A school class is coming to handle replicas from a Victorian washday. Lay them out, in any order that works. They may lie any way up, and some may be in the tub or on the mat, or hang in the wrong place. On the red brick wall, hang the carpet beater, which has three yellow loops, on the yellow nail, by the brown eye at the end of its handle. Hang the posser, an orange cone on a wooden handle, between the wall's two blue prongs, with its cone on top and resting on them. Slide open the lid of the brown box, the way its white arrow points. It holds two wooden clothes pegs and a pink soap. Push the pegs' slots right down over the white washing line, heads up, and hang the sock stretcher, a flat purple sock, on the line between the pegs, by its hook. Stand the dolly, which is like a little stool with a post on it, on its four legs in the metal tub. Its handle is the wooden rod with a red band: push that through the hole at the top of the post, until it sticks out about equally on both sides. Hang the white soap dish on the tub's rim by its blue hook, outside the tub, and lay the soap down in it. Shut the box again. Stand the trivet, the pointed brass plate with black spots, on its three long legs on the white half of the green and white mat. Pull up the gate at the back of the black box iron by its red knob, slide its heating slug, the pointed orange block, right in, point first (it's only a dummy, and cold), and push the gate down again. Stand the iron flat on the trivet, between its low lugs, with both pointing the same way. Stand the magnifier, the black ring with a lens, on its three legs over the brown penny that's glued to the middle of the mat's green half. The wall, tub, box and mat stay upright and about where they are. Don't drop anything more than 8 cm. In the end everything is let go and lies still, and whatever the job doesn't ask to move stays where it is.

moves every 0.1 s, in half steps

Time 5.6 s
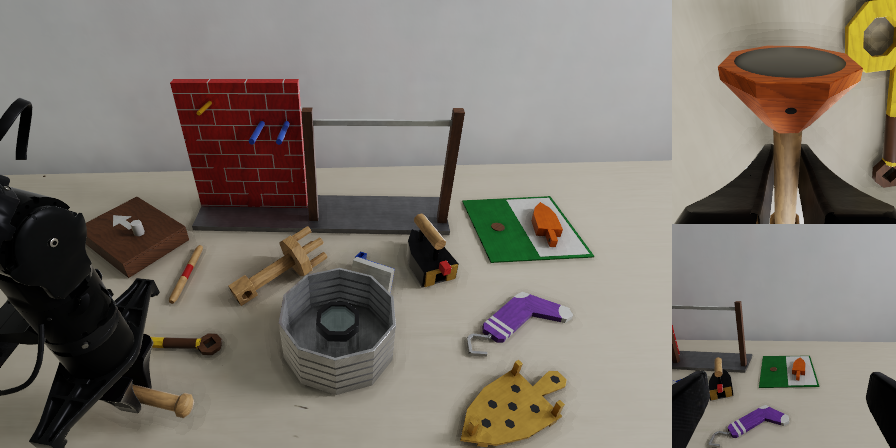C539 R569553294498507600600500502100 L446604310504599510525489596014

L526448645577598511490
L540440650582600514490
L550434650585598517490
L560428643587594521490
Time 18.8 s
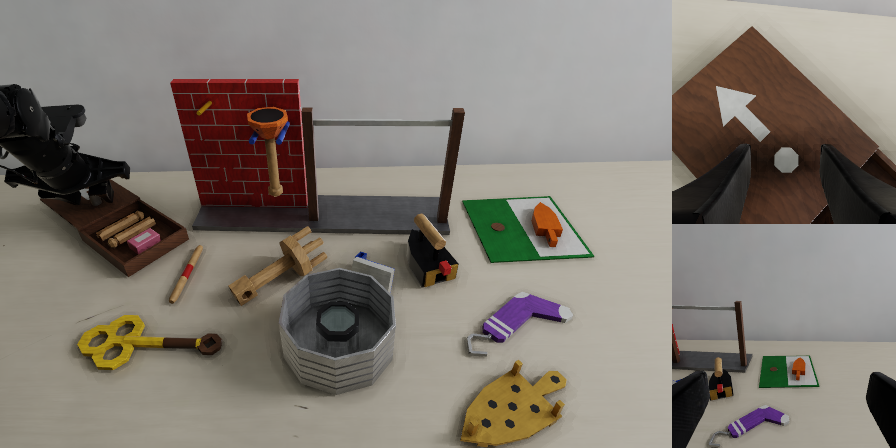C539 R569553294498507600600501502100 L400603394495587550599500510044

L502478487
L504456475
L536434449496504499500
L567422428491510498500
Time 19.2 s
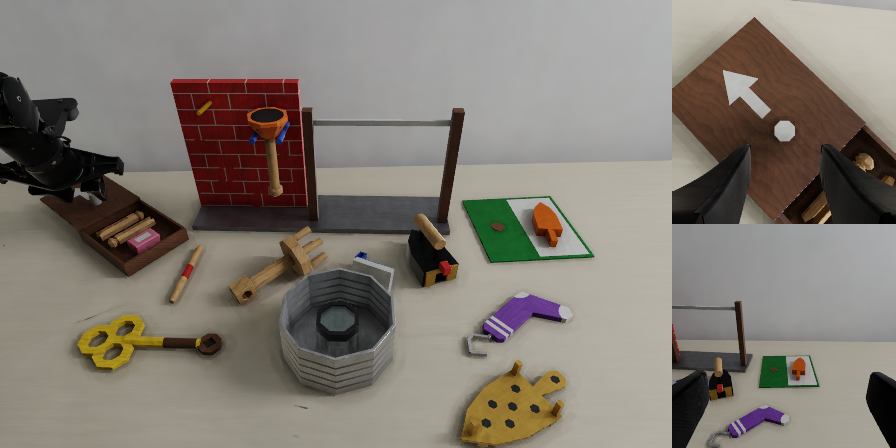C539 R569553294498507600600501502100 L401598390495587548599500510044

L590434410483514500500
L606450402478518499500
L585470417480516500500
L559482435484512501500
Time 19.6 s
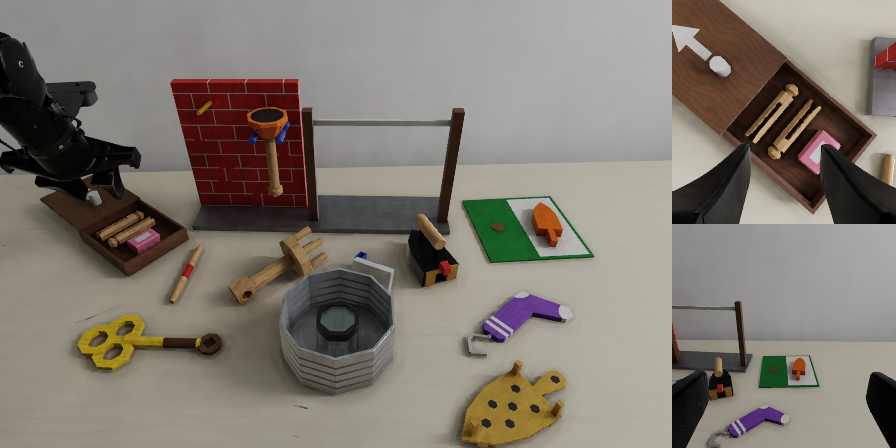C539 R569553294498507600600501502100 L417588374500592540600499501044

L530492463492506501500
L513496482
L503498492
L502498494
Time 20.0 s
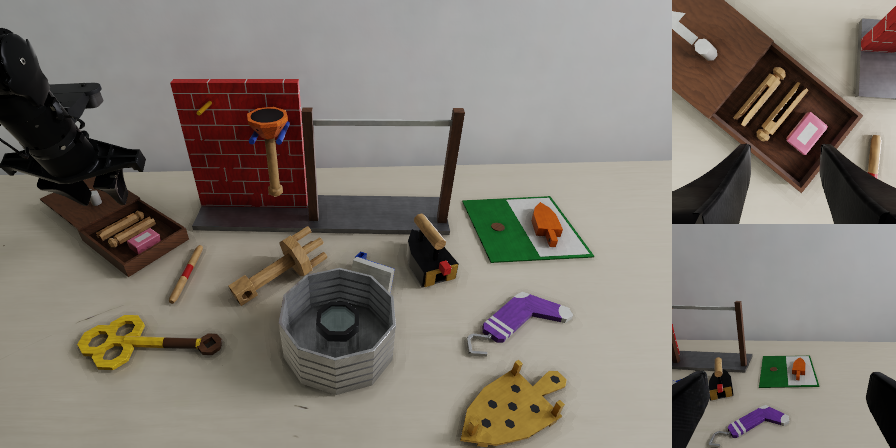C539 R569553294498507600600501502100 L419587371501593538600499500044

L504498495
L502496497
L502498497
hold
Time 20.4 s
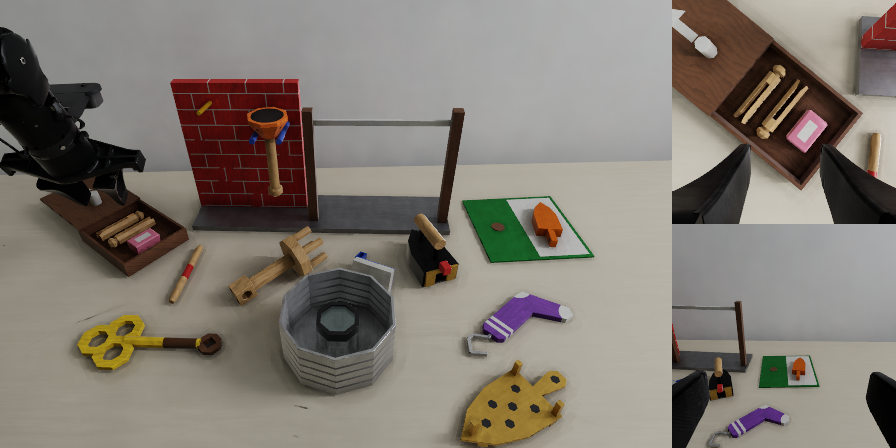C539 R569553294498507600600501502100 L419587371501593537600499500044

hold
hold
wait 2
L501508508499514502492
L500514517498528503492
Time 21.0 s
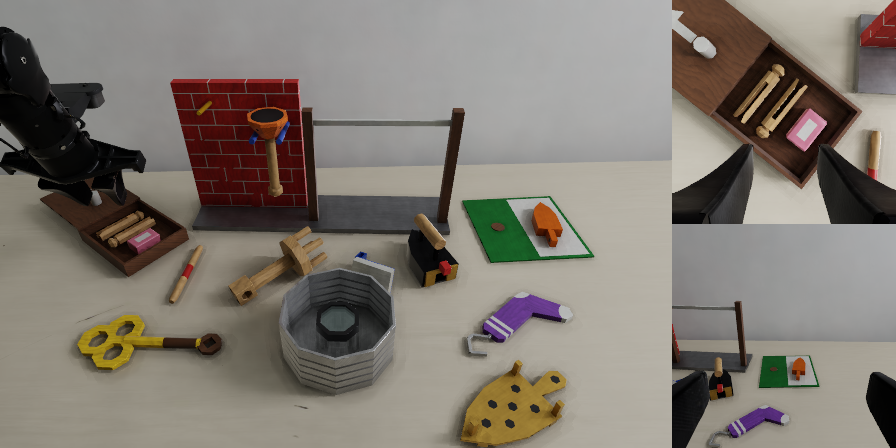C539 R569553294498507600600501502100 L419587371501593537600501496039

L499526532498556506495
L500540543498574506500
L498544543502578504500
L498542539503576502500
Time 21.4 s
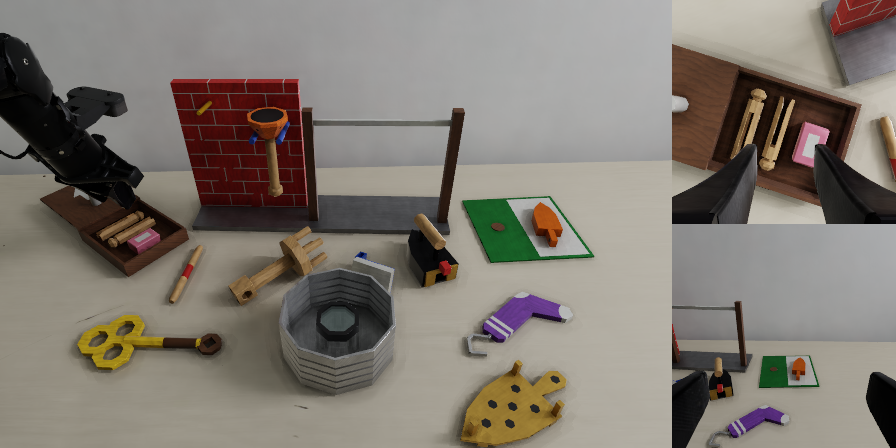C539 R569553294498507600600501502100 L420592377512593534591504458036

L500532530506560499500
L499524522506544499500
L498514513504524498500
L498508509502510497500
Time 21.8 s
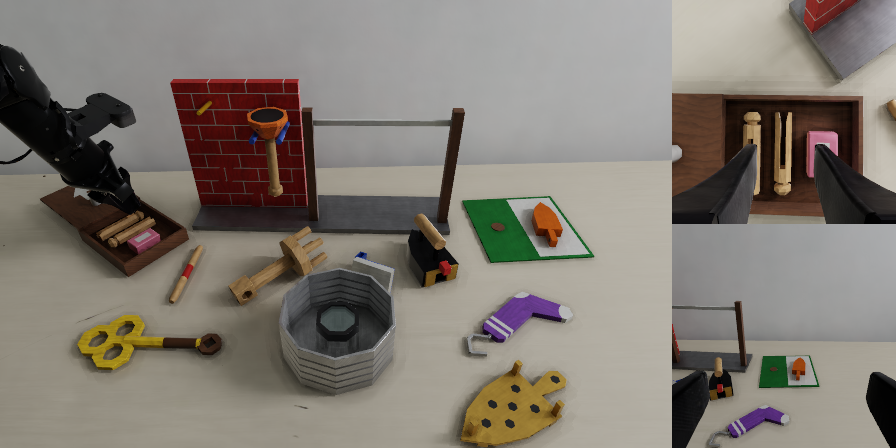C539 R569553294498507600600501502100 L420595380520592533578505437036

L498506506
L496506505
L496506505
L495506504
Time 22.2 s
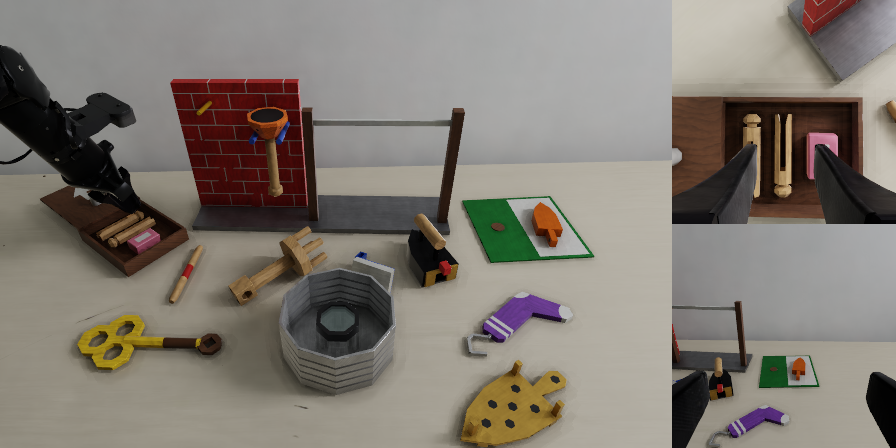C539 R569553294498507600600501502100 L420595380520592533578505437036

L495506504
L498504503
hold
hold
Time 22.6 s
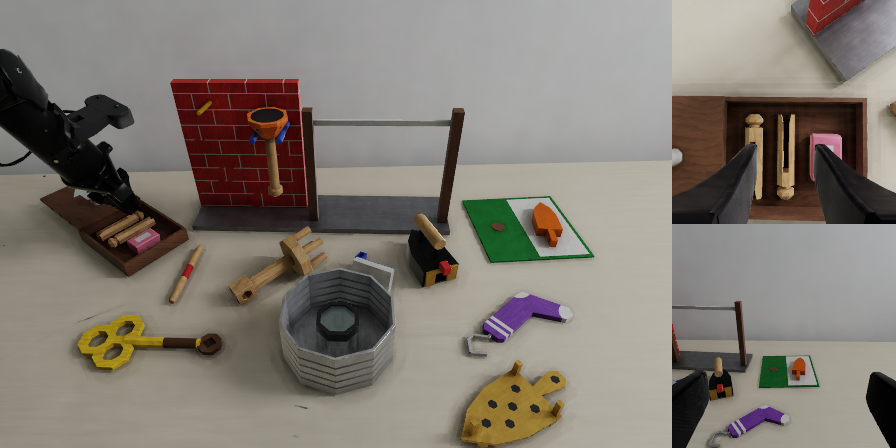C539 R569553294498507600600501502100 L420596381521592533578504437036

hold
hold
L505516504499500502485
L511534508496500502485
L516554515494500501492
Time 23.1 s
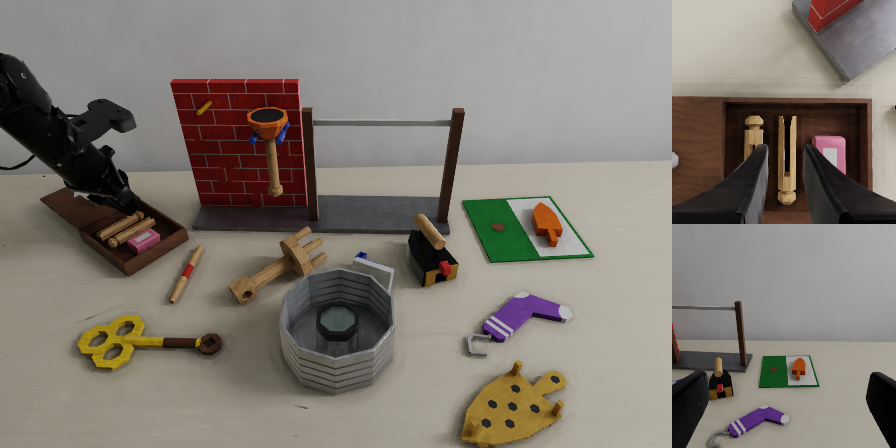C539 R569553294498507600600501502100 L420599382522592532578503437022

L518564519492500501500
L518558516493500502500
L516546512493500502500
L511526506
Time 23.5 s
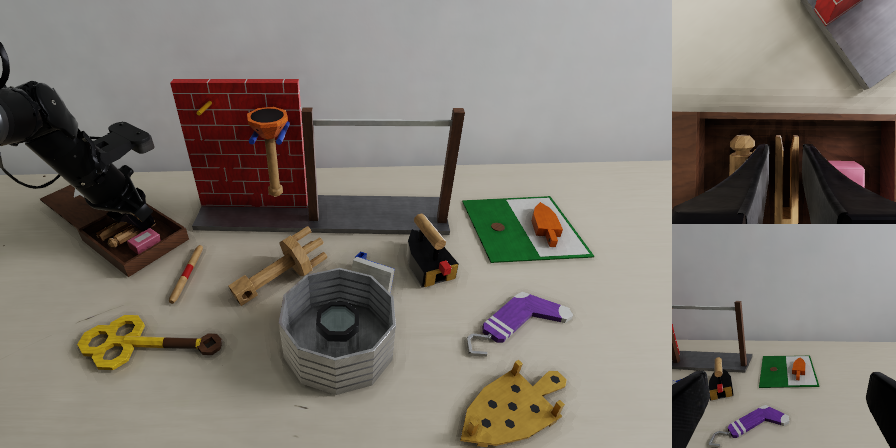C539 R569553294498507600600501502100 L422608384522593528578501438021

L506510502
L504502501
hold
L504500498
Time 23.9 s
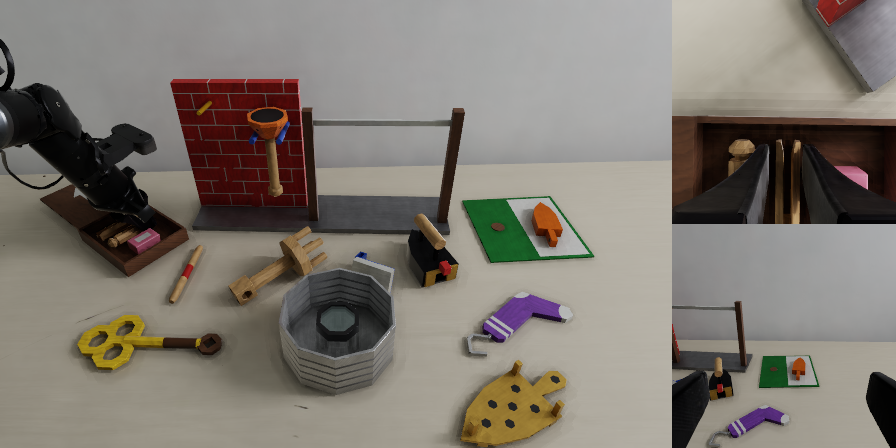C539 R569553294498507600600501502100 L422609384521594528578501438021

L504502498
hold
hold
hold
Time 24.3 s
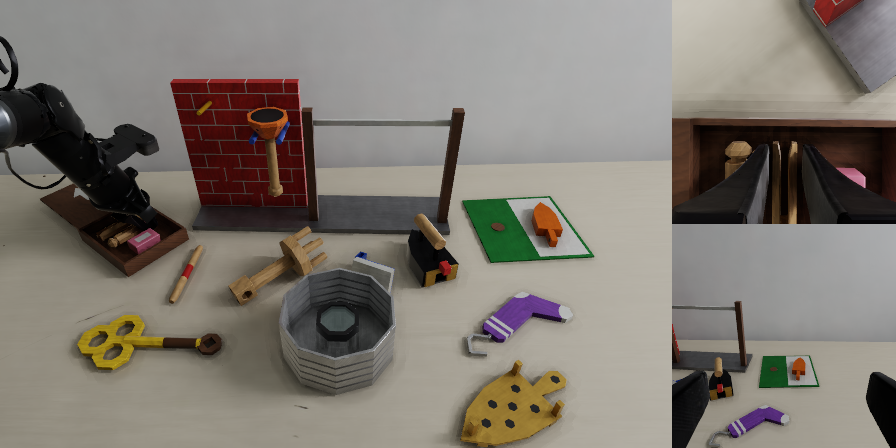C539 R569553294498507600600501502100 L423609384521594528578501437021

hold
hold
R500500500500500500460 L500500500500500500479
R500500500500500500460 L500500500500500500479
R500500500500500500460 L498500499500500500486
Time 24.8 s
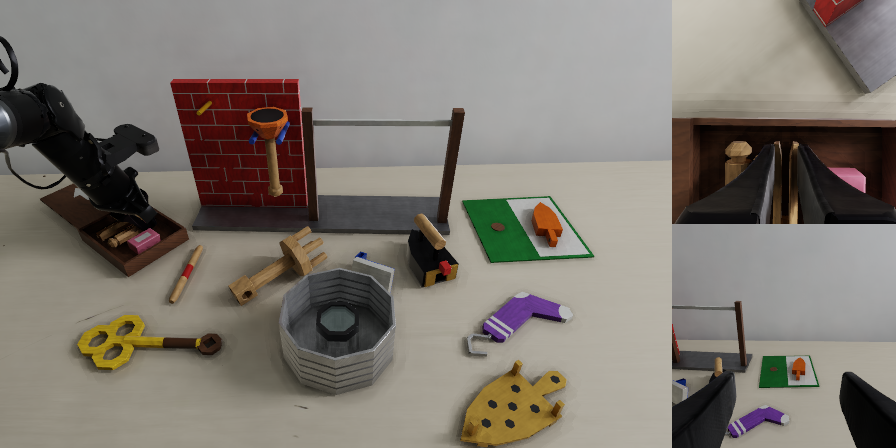C539 R569553294498507600600501502059 L423609384521594528578501437014

R500500500500500500472 L500500500500500500486
R500500500500500500485 L500500500500500500486
hold
hold
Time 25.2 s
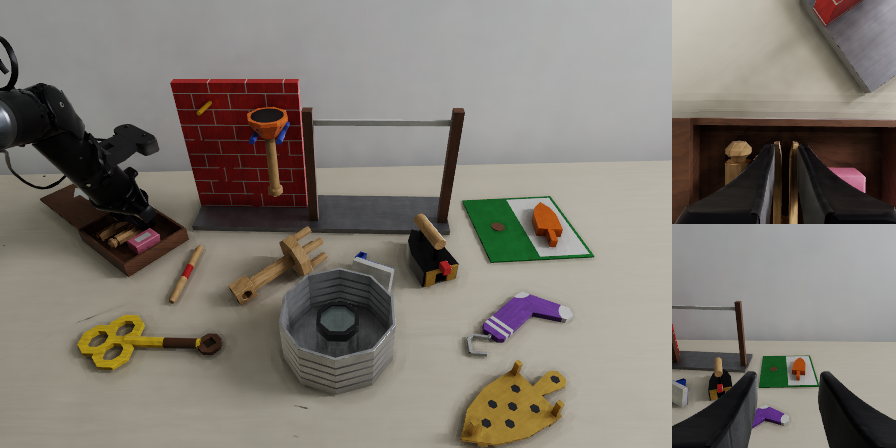C539 R569553294498507600600501502038 L423609384521594528578501437014

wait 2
R491496506498494483500 L500476497503500500490
R482492511496488469500 L499450494504500498490
R465488524495478441500 L526424472499496492490
R452478534497468420500 L552404451494494485490
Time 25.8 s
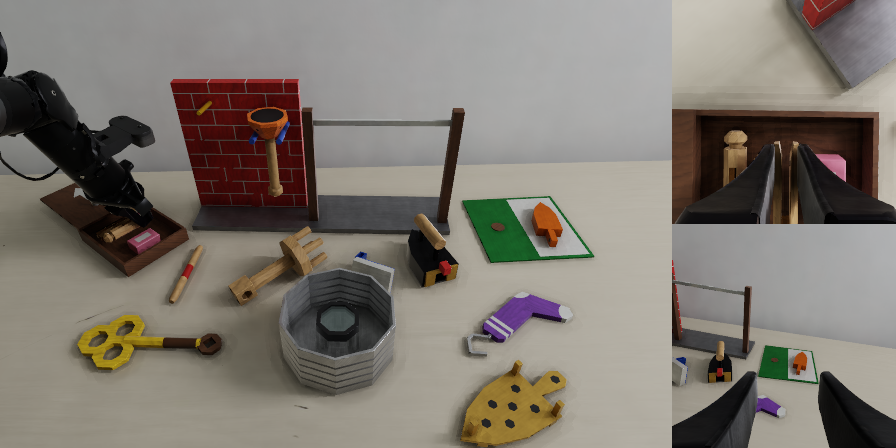C539 R565554296492514599598482511038 L424603381522594527579500438014

R438478546502460404500 L586402422487488478490
R427482553505454396500 L612406404480486473490
R414486561514450395500 L629412399480484470490
R405488566518446396500 L635414401480484470490
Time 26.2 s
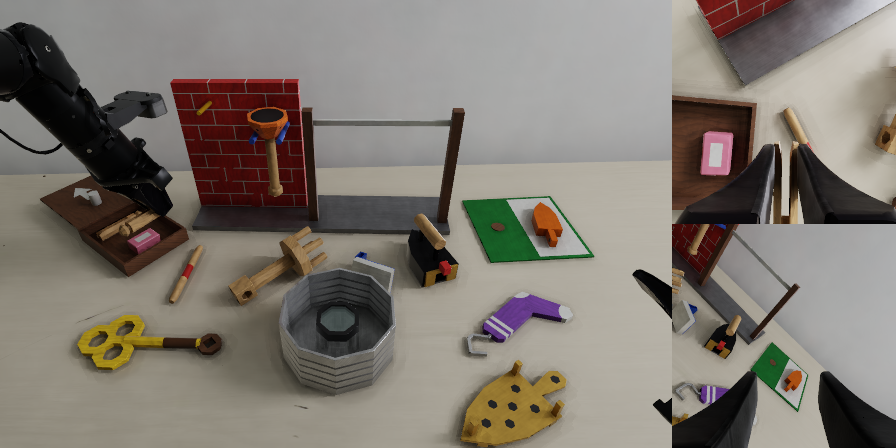C539 R556554304478522595573439531038 L438590368530593521582486444014

R401490568525446406500 L644418418487484470490
R426490552522462434500 L599442452494488481490
R421492558527462435500 L604444461497488480490
R401500575532458431500 L624440481506492479490
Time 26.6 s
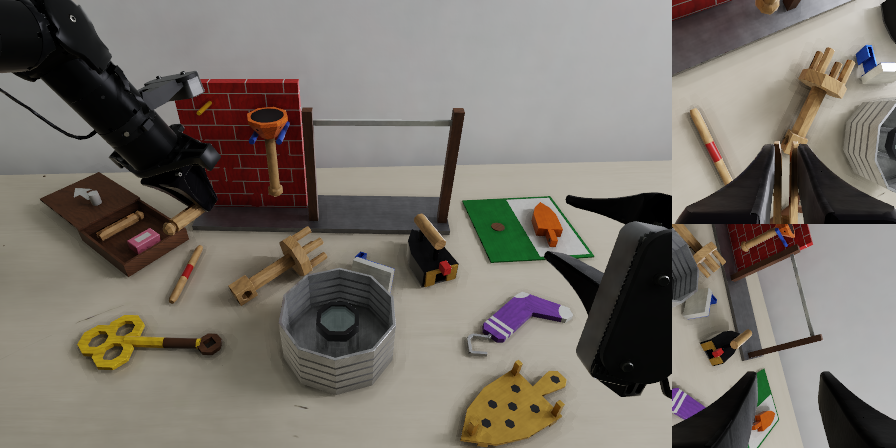C539 R542555313463527589527411538038 L458580357539591516583473450014

R376506592542448421500 L649430495514492475490
R367512600548448426500 L672426514523500472490
R366518602552450434500 L674424531530506473490
R380520593550458447500 L658432539531512476490
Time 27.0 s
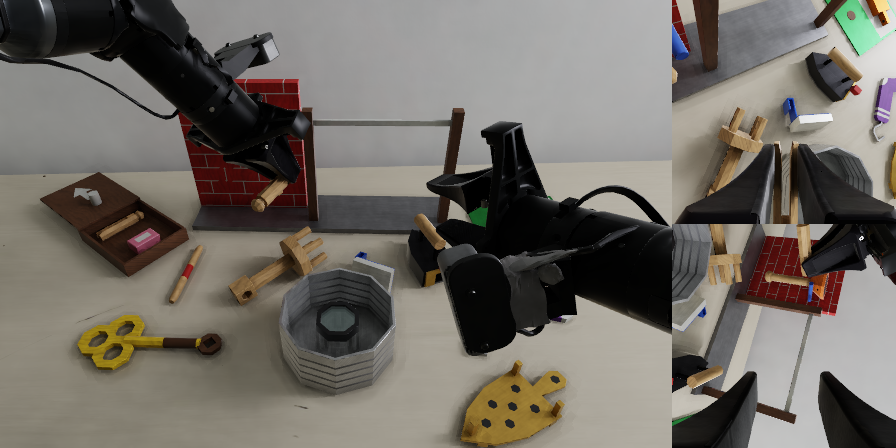C539 R521560329450530581476405520038 L484570357549584524579468448014

R396522585544464458500 L644450536530516480490
R425514563531476476500 L607466528524514485490
R445508549518486489500 L577474521520512487490
R470498527510494497500 L542482514512506491490
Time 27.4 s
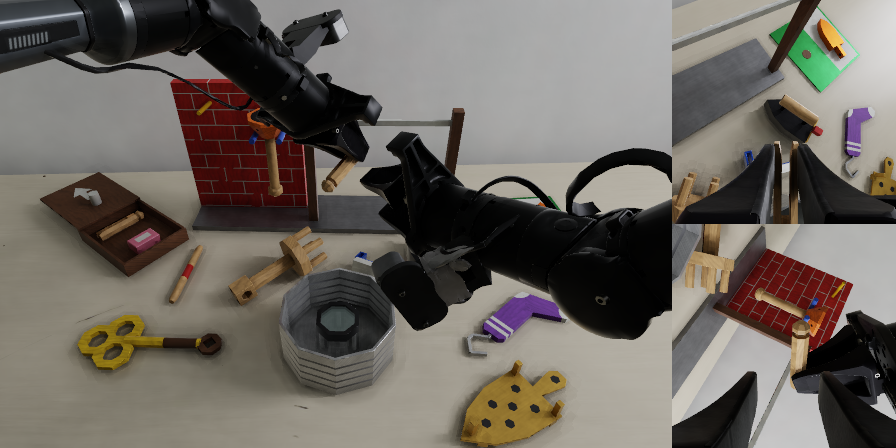C539 R507565342442526577457410498038 L504565360558576529571470436014

R483494512506496499500 L522486511508504493490
R492492504 L510488510506500495490
R493492502 L507488510505500496490
R493492502 L506488509505500496490
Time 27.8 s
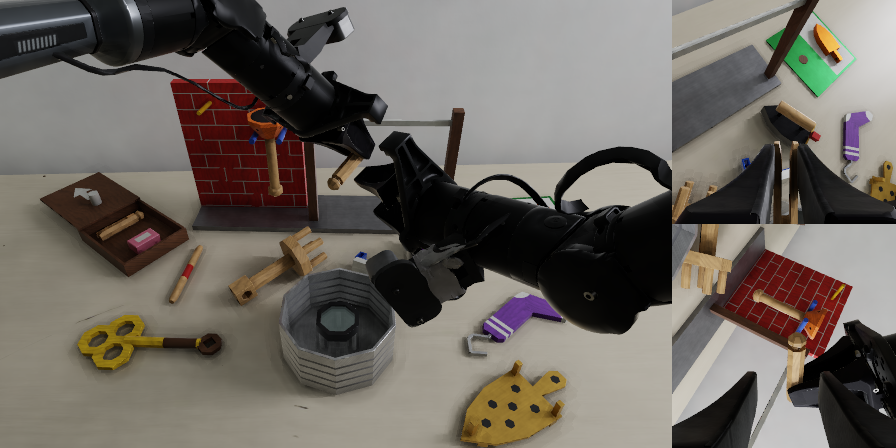C539 R506565342442525577456410497038 L505564361559575530570470436014

R493492502 L506490509
R495494504 L504492508
R496496502 L504494505
L500496503
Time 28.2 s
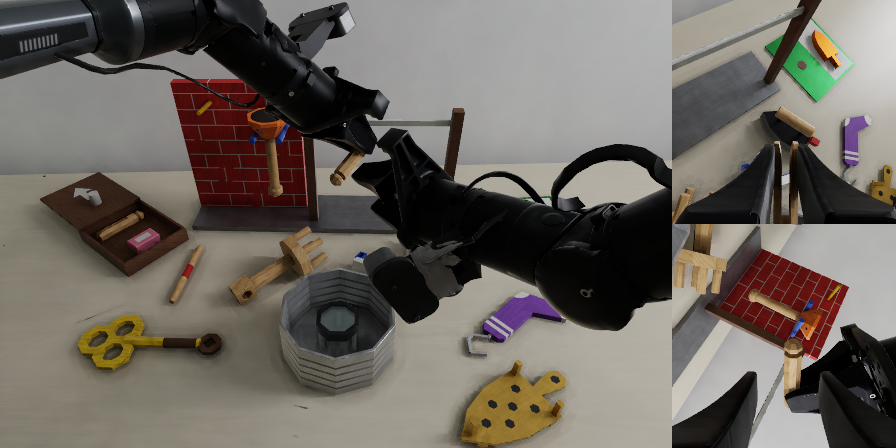C539 R506565343441524577457410495038 L506563362560574531570470435014

hold
hold
hold
R486500512499500502493
R473500522499500502493
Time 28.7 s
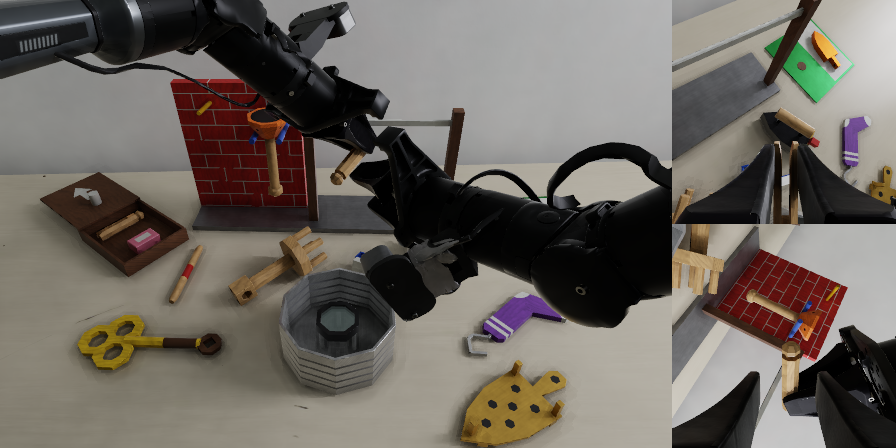C539 R504564344441524577457410494033 L506563362560574531570470435014

R464506538
R462514547
R469518544
R477518538
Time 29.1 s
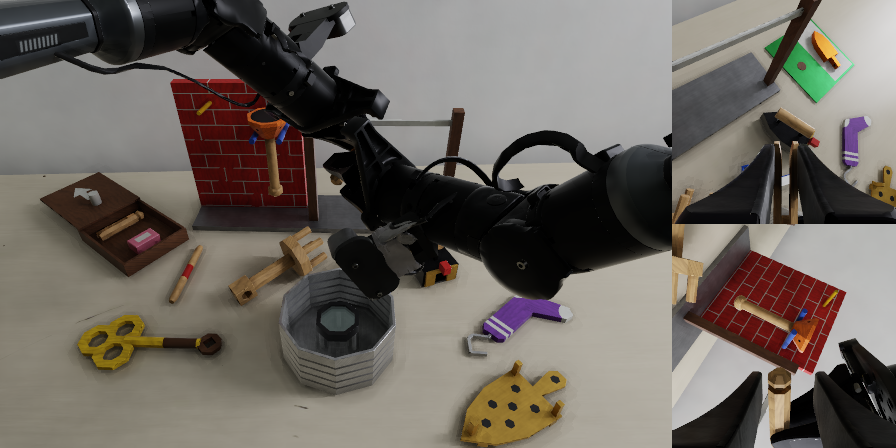C539 R497565351440523576458410494032 L506563362560574531570470435014

R489512522
R498508509
R503506502
R504506501
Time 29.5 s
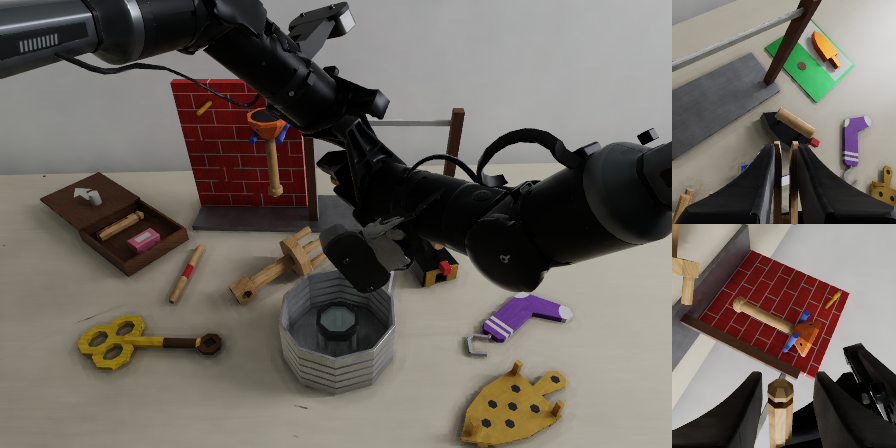C539 R496566352440523576458410494032 L506563362560574531570470435014

R504506501
R504506501
R504506501
R502504501
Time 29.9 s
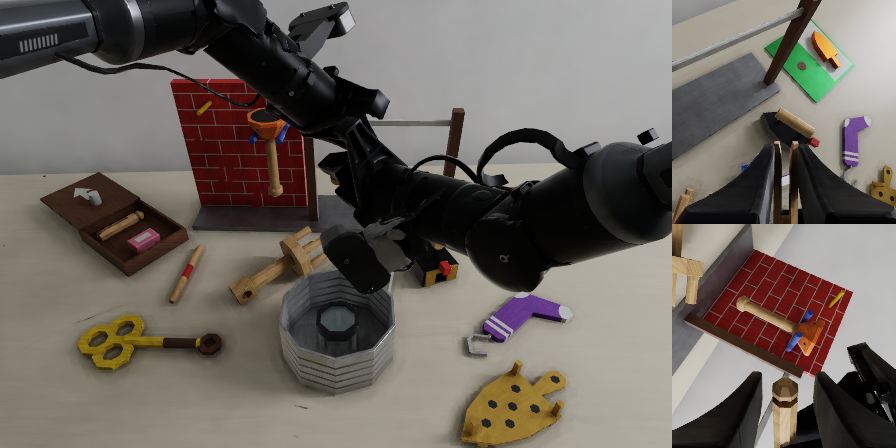C539 R497567353441524577457410495032 L506563362560574531570470435014

hold
hold
hold
hold
R500500500500500500469
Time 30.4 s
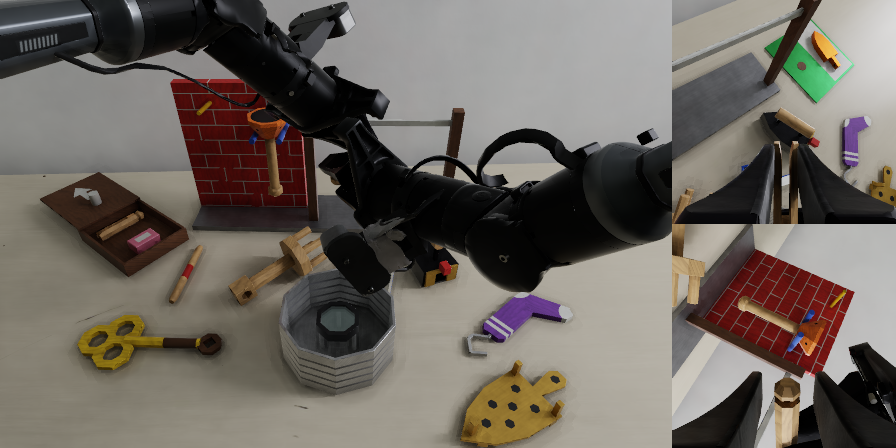C539 R497567353441524577457410495024 L506563362560574531570470435014

R500500500500500500469
R500500500500500500484
R500498500500500500487
R500498500500500500487
R500498500500500500487
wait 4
L500500500500500500517
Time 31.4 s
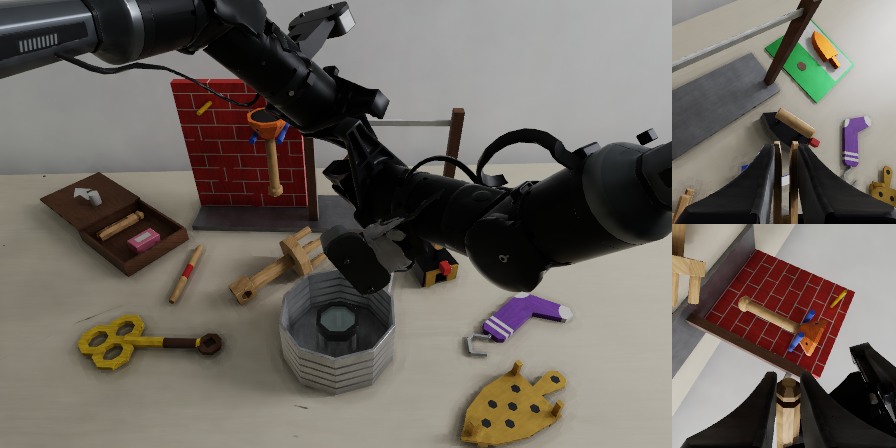C539 R497567353441525577457410496014 L506563362560574531570470435016

L500500500500500500517
L500500500500500500513
hold
hold
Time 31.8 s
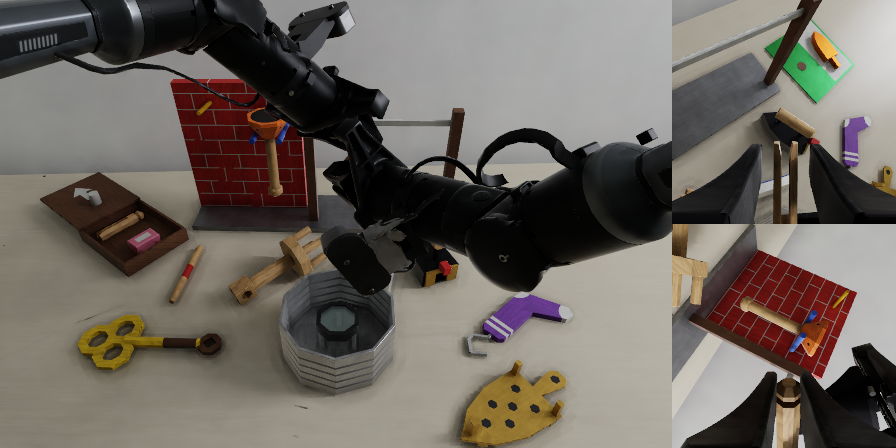C539 R497567353441525577456410496014 L506563362560574531570470435030

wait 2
L482480491
L463460482
R510480517496512515490 L425432496496492495500
R518462533491522528490 L392414517494482488500
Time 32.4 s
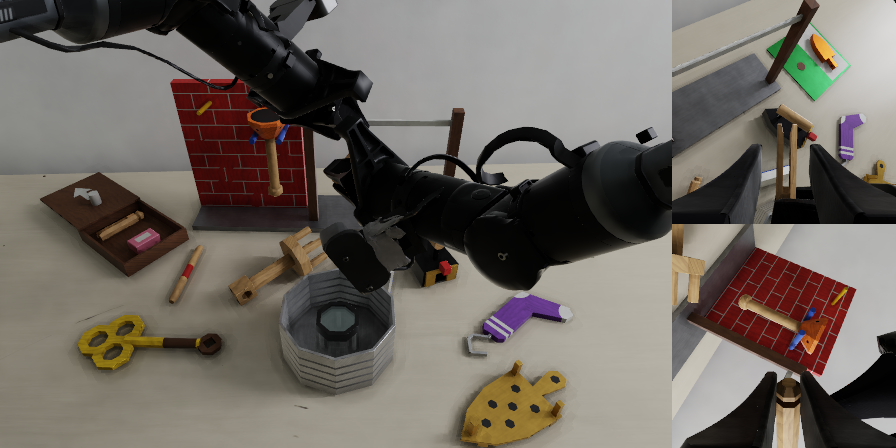C539 R497567353442525577457410497014 L502558361561573531570470435030

R535438556482540554490 L373422542489474482500
R546424572473550572490 L372436557487470478500
R557426578468556589490 L405456546487476480500
R561434579468556599490 L433470532490484483500
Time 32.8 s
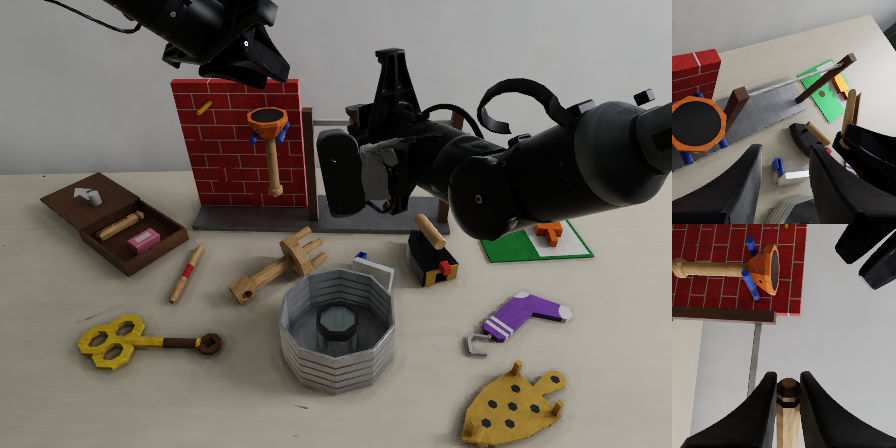C539 R504553366459514590501401516014 L480545370563567540576459450030

R563448573469554604490 L468490513492492491500
R563462570469550607490 L490502503494498495500
R560480563471546608490 L500506500
R560488560473544610490 L501508498
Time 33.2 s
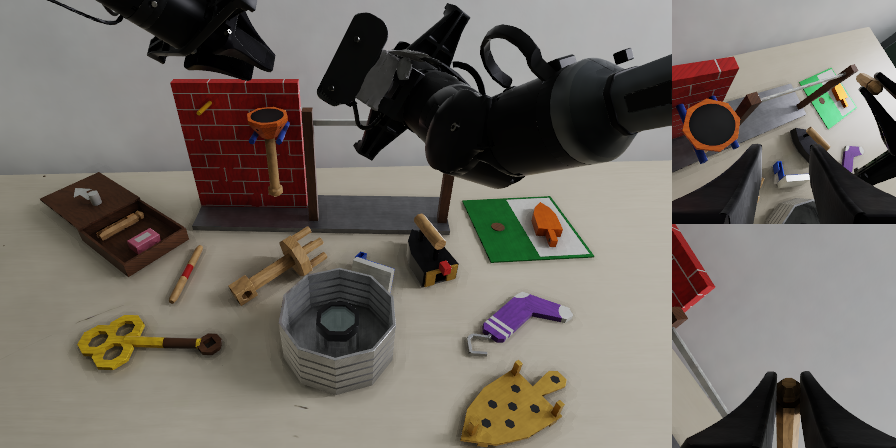C539 R512544377480509598562424520014 L477543371564566540576456452030

R559498557477544610490 L502508497
R559502552479544612490 L504508498
R552514544482540604490 L501506498
R545520537485536594490 L501506498
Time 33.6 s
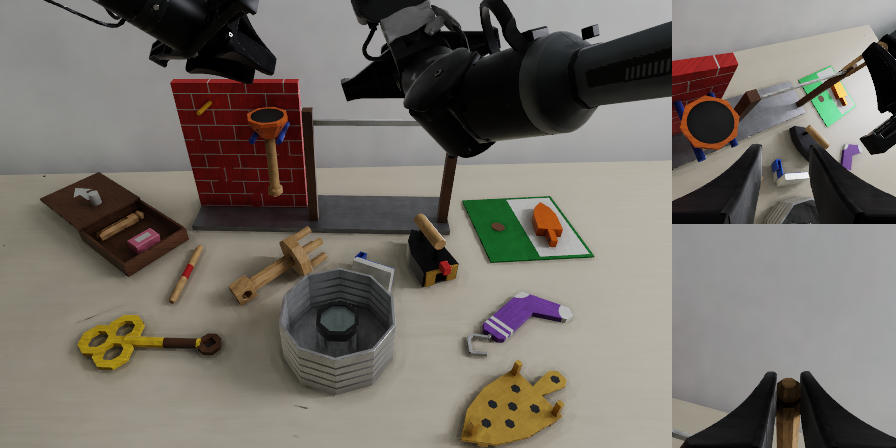C539 R519543385498514599597477505014 L477545371564566539576455452030

R534532525489526564490
R524538515494516538490
R516532509498508516490
R512522507498504506490
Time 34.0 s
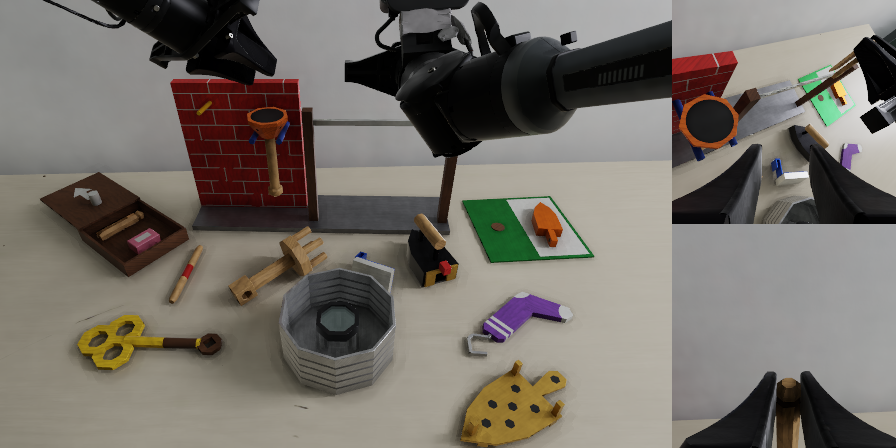C539 R521546387504517598600501496014 L477545371564566539576455452030

R512514504
R512512504
R512512504499502494490
R510512503499502494490
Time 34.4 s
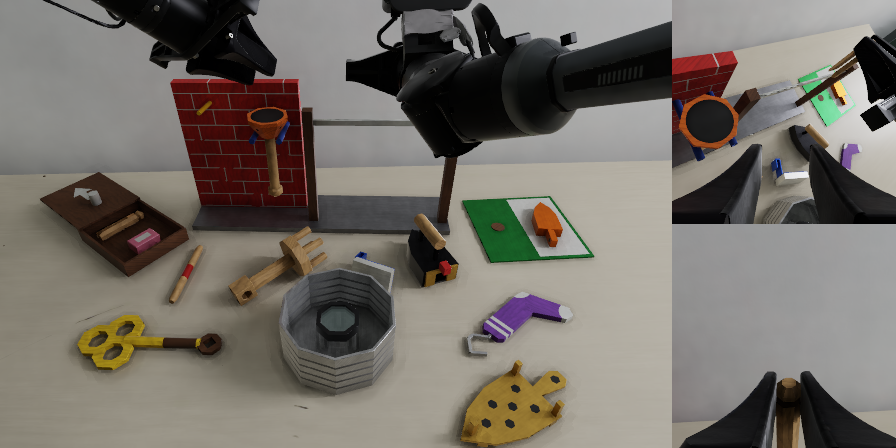C539 R522547387504517598600503495014 L477545371564566539576455452030

R508512503
R506510502
R503508500
hold
